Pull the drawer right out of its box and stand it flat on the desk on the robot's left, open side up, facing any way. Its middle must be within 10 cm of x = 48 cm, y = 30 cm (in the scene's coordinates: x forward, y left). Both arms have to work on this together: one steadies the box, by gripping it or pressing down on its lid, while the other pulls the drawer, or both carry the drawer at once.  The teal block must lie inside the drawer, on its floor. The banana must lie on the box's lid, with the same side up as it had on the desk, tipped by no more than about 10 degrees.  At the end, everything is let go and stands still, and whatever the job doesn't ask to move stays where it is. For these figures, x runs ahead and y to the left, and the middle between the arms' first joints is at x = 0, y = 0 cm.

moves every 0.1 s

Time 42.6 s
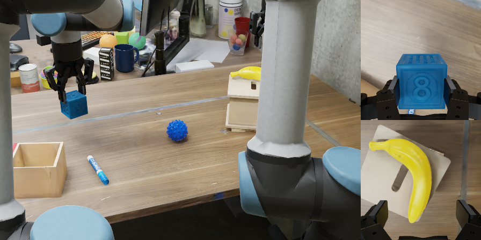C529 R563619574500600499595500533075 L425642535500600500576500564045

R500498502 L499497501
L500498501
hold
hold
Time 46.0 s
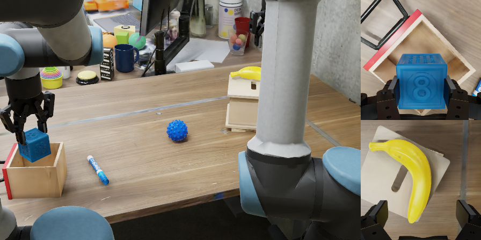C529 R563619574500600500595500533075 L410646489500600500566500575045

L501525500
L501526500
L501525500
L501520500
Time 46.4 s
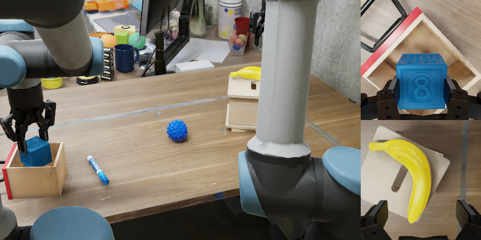C529 R563619574500600500595500533075 L410652489500600500566500575045

L501519500
L501518500
L501518500
L501517500
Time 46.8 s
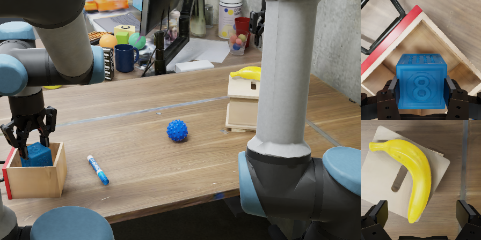C529 R563619574500600500595500533075 L410656489500600500566500575045

L501516500
L501515500
L501514500
L501513500
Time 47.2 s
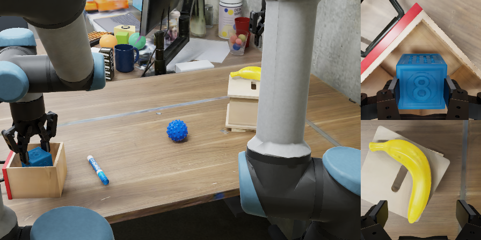C529 R563619574500600500595500533075 L410660489500600500566500575045

L501512500
L501511500
L501510499
L501509499
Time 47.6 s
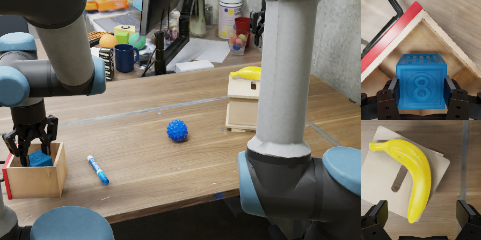C529 R563619574500600500595500533075 L410662489500600500566500575045

L501509499
L501508500
L501507500
L501506500
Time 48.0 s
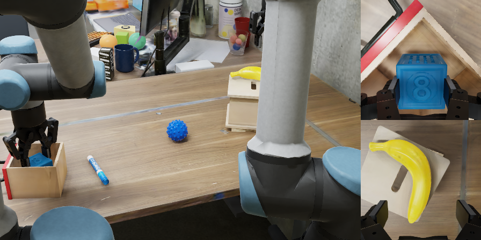C529 R563619574500600500595500533075 L410664489500600500566500575045

L501506500
L501506500
L501506500
L501506500
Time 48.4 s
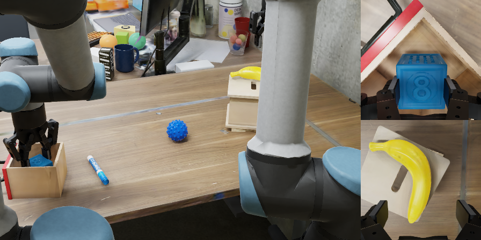C529 R563619574500600500595500533075 L410665489500600500566500575045

L501505500
L501505500
L501505500
L501506500
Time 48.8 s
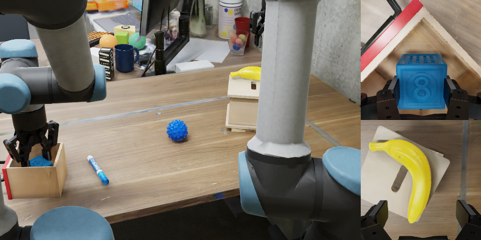C529 R563619574500600500595500533075 L410666489500600500566500575045

L501506500
L501505499
L501503499
L501502499
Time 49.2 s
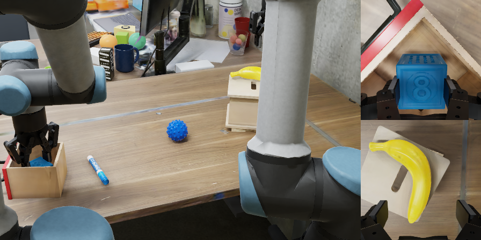C529 R563619574500600500595500533075 L410667489500600500566500575045

hold
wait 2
L501501500500500500517
L501501501500500500517
L501500501500500500517
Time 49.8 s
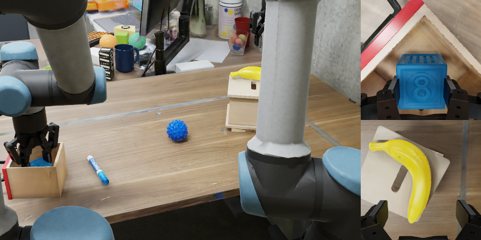C529 R563619574500600500595500533075 L410667488500600500566500575048

L500500501500500500517
L500494500500500500511
L500488500
L500482500
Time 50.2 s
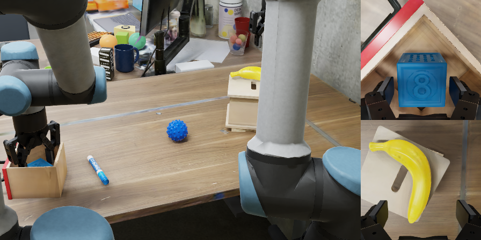C529 R563619574500600500595500533075 L411667488500600500566500575062

L500477501
L500474501
L500473502
L499472502
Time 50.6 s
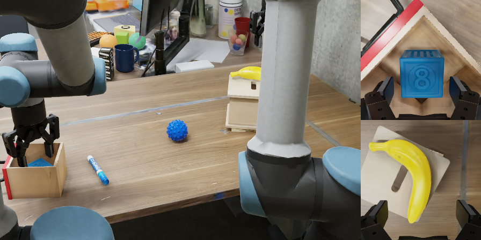C529 R563619574500600500595500533075 L411662488500600500566500575062

L499477502
L499477501
L499476501
L499475501
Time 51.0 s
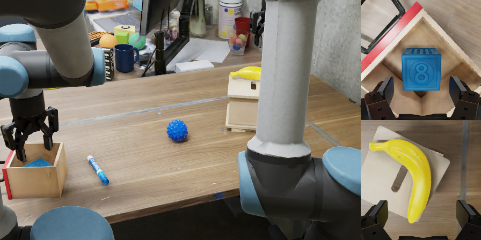C529 R563619574500600500595500533075 L411657488500600500566500575062

L499473501
L499472501
L499472501
L499471501
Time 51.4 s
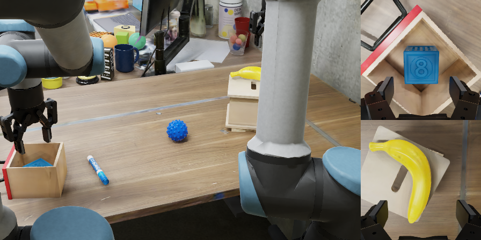C529 R563619574500600500595500533075 L411651488500600500566500575062

L499477501
L499483501
L499488501
L499492501
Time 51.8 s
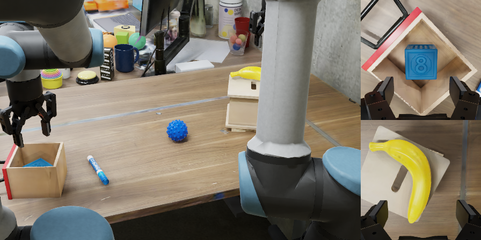C529 R563619574500600500595500533075 L411647488500600500566500575062

L500495501
L500497500
hold
hold
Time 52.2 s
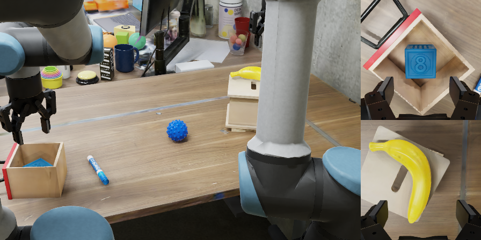C529 R563619574500600500595500533075 L411645489500600500566500575062

hold
L500502500
L500502500
L500502500
L500502500
L500502499
L500502499
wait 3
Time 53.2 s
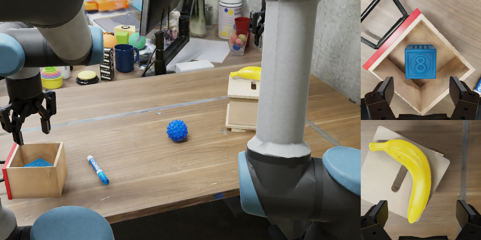C529 R563619574500600500595500533075 L411646489500600500566500575062

hold
hold
hold
hold
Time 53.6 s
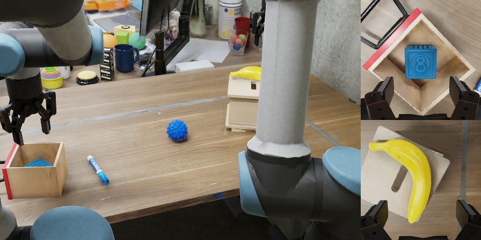C529 R563619574500600500595500533075 L411646488500600500566500575062

hold
hold
hold
hold
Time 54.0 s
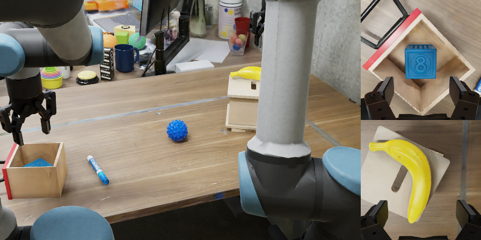C529 R563619574500600500595500533075 L411646488500600500566500575062

hold
hold
hold
hold
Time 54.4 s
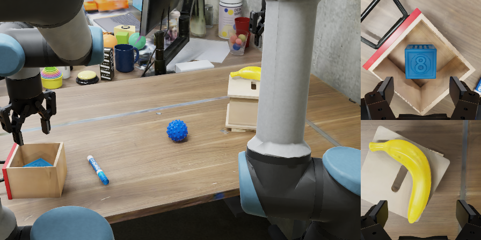C529 R563619574500600500595500533075 L411646488500600500566500575062

done
